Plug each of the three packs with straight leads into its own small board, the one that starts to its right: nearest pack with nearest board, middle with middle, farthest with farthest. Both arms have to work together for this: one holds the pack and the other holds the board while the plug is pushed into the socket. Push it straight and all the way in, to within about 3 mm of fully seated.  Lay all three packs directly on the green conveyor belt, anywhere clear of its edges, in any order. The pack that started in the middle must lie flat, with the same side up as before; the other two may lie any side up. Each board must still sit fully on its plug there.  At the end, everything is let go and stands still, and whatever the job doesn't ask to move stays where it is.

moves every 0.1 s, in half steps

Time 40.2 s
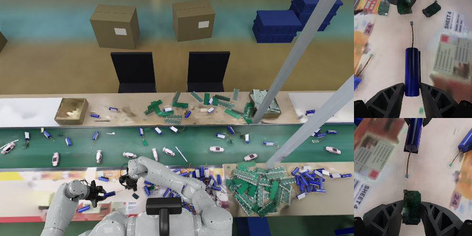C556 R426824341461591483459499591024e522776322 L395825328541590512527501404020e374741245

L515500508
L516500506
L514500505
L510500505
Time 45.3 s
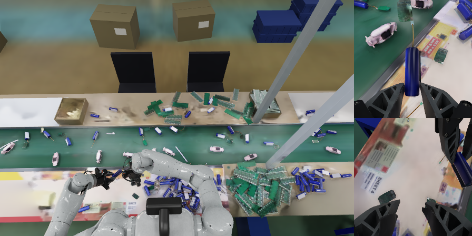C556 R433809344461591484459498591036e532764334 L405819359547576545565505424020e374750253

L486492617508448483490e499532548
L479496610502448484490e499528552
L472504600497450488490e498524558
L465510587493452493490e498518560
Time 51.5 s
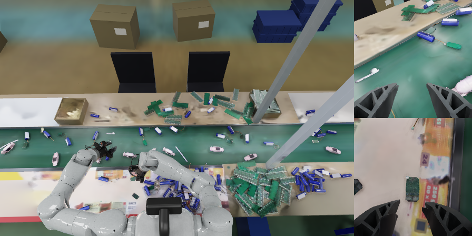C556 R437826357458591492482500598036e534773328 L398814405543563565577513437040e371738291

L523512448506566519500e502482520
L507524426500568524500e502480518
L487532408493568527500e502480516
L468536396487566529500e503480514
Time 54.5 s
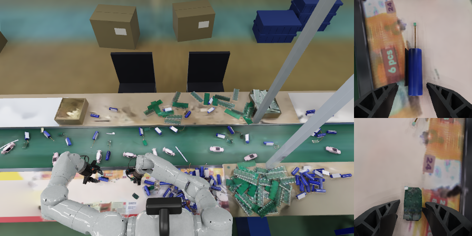C556 R432834355458591492481500598036e527776324 L379833356541591490477500403040e373731299

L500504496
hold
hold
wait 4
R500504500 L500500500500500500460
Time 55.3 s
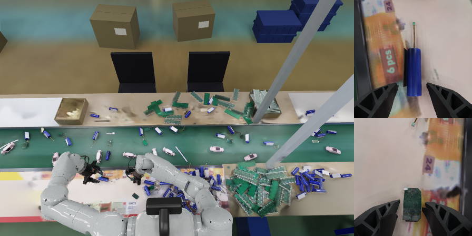C556 R431834356458590492481500598036e527776324 L379834356541591490477500403033e373731299

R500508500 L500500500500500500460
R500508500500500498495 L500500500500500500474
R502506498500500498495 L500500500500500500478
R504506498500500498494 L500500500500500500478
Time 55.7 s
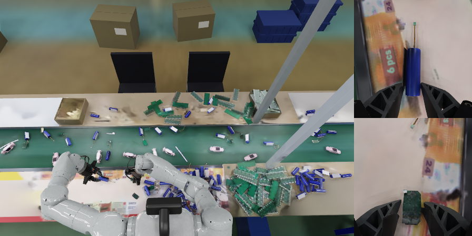C556 R431834355458590492481500598032e526776324 L379834356541591490477500403022e373731299

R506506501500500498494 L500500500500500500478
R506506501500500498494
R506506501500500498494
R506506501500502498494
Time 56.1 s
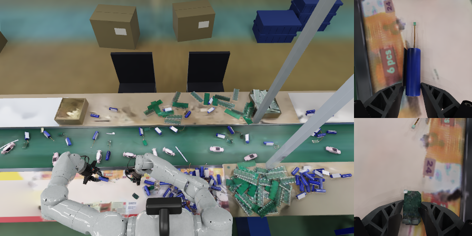C556 R431834355458590492481500598025e526776324 L379834356541591490477500403022e373731299

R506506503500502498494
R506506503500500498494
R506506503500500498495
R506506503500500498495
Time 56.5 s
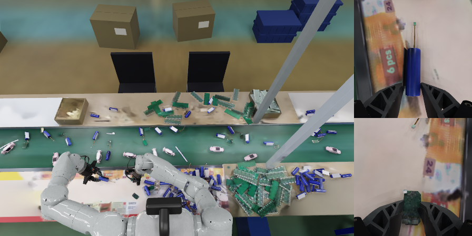C556 R431834355458590492481500598024e526776324 L379834356541591490477500403022e373731299

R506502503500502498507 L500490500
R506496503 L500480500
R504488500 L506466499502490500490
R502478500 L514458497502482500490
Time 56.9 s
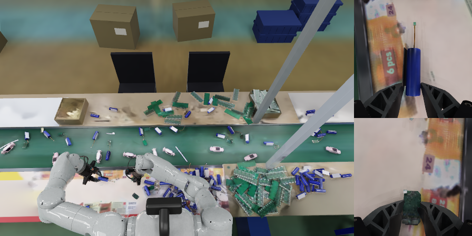C556 R432834355459591492482500598024e527775324 L380830355541591492482499402022e371730295

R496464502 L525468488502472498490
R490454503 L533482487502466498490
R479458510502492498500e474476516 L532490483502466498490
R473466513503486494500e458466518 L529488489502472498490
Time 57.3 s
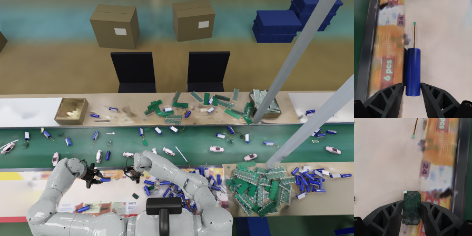C556 R430828357462592492479500598024e525772326 L385827351542591502506499400022e368728282

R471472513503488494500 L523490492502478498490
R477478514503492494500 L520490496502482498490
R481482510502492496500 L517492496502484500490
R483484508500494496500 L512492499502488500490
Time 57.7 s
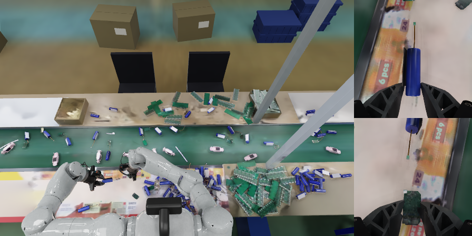C556 R427825359466594491473500596024e518766329 L388827349541591507519499402022e367728275

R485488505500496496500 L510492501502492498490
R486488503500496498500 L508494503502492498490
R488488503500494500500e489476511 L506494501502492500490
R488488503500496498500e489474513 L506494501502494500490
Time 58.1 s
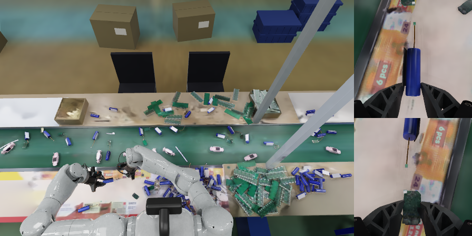C556 R425824360468594489471501596024e514762330 L389826348541591510525499403022e367729273

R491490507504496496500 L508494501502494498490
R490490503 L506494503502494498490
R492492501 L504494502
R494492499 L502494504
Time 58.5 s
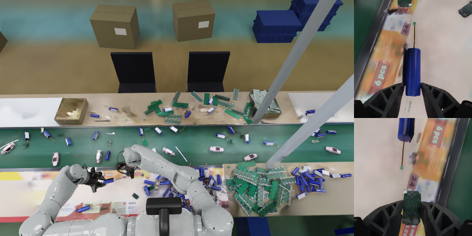C556 R424824361470595491470500595024e513760331 L390826348541591511527499404022e367729271

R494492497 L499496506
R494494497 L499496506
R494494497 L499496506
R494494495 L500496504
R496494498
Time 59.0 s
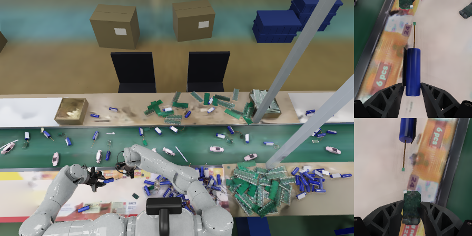C556 R424823361469595491469500595024e512760331 L390826348541591512528500404022e367729271

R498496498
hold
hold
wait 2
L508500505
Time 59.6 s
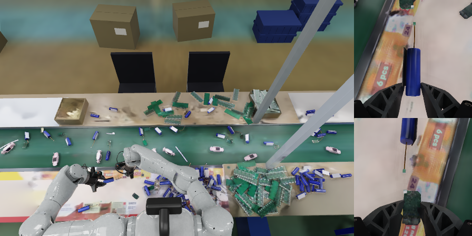C556 R423823361469595491469499595024e512760331 L390826348541590512528500404022e367729271

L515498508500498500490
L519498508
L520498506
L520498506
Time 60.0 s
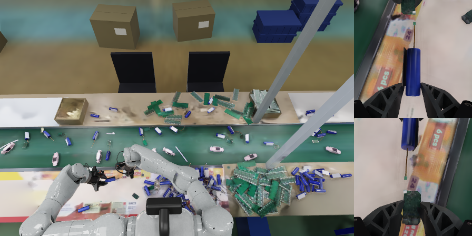C556 R424823361469595491469499595024e513760331 L393825350541591512529500404022e367729271

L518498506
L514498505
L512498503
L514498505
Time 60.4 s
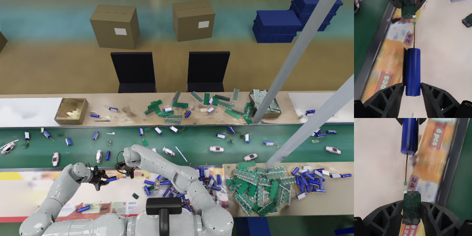C556 R424823361469595491469499595024e513760331 L395825350540591512529500404022e367729272

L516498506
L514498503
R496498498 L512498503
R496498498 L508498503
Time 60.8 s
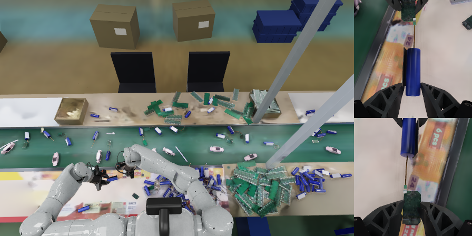C556 R424823361469595491470500595024e513760331 L396825351540591512529500404022e367728272

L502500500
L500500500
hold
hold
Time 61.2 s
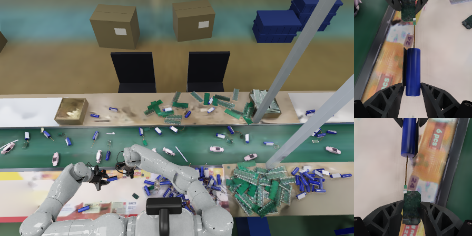C556 R424823361469595491469500595024e512760331 L396825351541591512529500404022e367728272

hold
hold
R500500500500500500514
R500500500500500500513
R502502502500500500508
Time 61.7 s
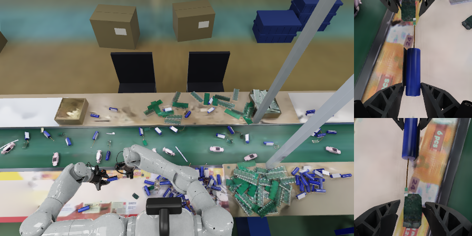C556 R423823360469595490469500595036e512760331 L396825351541590512529500404022e367728272

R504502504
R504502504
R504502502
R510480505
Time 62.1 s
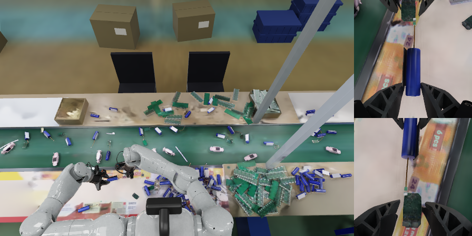C556 R424822360469595490469500595036e513759331 L396825351541590512528500404022e367728272

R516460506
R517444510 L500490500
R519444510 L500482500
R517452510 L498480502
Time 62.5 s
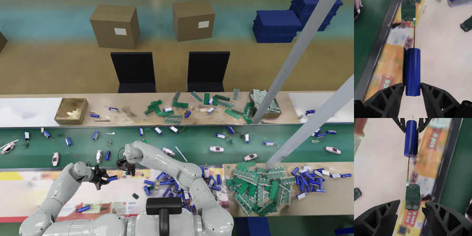C556 R427813362469595490469500595036e517757335 L396823351541590512528500404022e367728272

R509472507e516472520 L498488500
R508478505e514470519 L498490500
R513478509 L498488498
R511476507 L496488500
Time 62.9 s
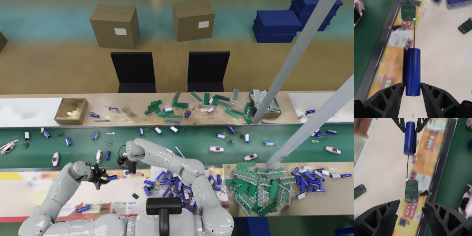C556 R429808362469595490469500595036e520752338 L396821351541590512528500404022e367728271

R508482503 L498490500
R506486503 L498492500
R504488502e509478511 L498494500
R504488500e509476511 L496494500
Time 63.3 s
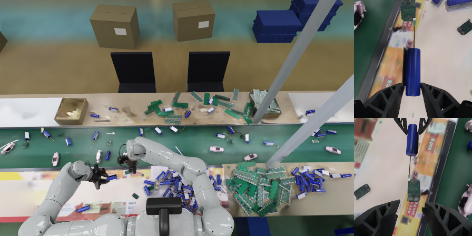C556 R430805362468594489469501595036e522750339 L396820351541590512528500404022e367728270

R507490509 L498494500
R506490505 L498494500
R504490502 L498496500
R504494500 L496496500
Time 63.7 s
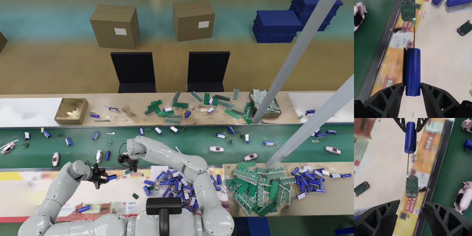C556 R431803363469595490469500595036e523748340 L396819351541590512528500404022e367728270

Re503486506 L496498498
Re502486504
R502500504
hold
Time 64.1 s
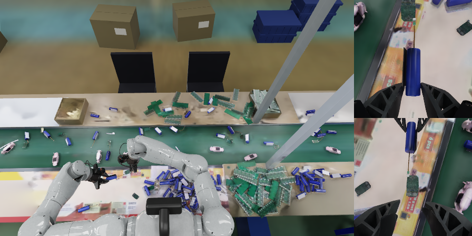C556 R431803363469595490469500595036e523746341 L396819351541590512528500404022e367728270

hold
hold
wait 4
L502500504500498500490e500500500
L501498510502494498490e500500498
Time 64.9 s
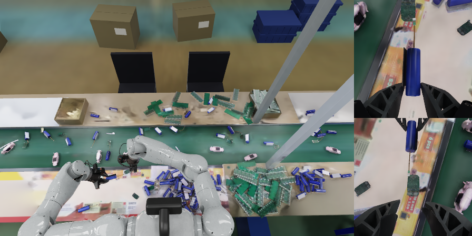C556 R431803363469595490469500595036e523746341 L396818351541590513530501404022e367729269

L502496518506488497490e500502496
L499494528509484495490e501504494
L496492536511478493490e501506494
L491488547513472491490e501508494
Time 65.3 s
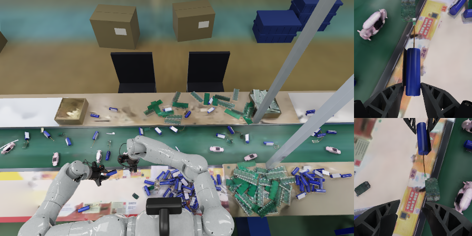C556 R431803363469595490469500595036e523746341 L396816358542587525542505409022e367729268

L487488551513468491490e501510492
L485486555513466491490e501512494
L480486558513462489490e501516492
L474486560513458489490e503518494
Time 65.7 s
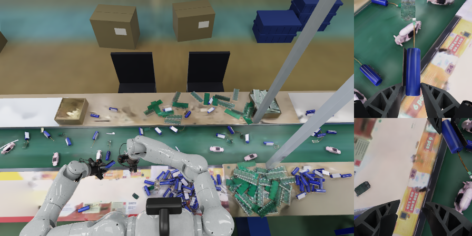C556 R431803363469595490469500595036e523746341 L393813370539581544565510424022e368732267

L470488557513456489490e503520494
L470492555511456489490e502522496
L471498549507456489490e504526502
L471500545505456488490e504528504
